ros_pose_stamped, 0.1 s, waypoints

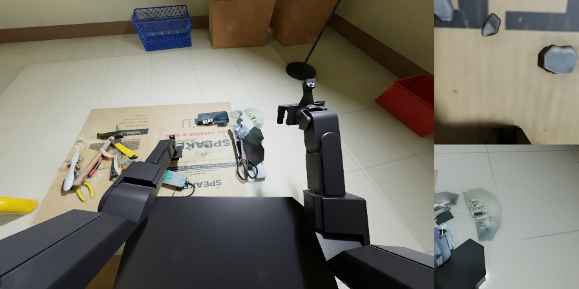R 599 -266 355, 82 -8 -56, 0 -99 14, 99. L 545 259 12, 5 1 -100, 13 -99 -1, 11. Base. Camera 217 25 743, 50 0 -86, 0 -100 0
right_pose: {position: {x: 0.5994, y: -0.2655, z: 0.3553}, orientation: {x: 0.883, y: 0.032, z: 0.465, w: 0.063}}
right_gripper: {position: 0.0994}
left_pose: {position: {x: 0.5445, y: 0.2595, z: 0.0124}, orientation: {x: -0.998, y: -0.064, z: -0.025, w: 0.005}}
left_gripper: {position: 0.0114}
base: {forward: 0.0000, left: 0.0000, turn_left: 0.000}

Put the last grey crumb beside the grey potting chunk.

right_pose: {position: {x: 0.5997, y: -0.2654, z: 0.3554}, orientation: {x: 0.882, y: 0.032, z: 0.466, w: 0.064}}
left_pose: {position: {x: 0.5446, y: 0.2578, z: 0.0125}, orientation: {x: -0.998, y: -0.057, z: -0.023, w: 0.003}}
left_gripper: {position: 0.0000}
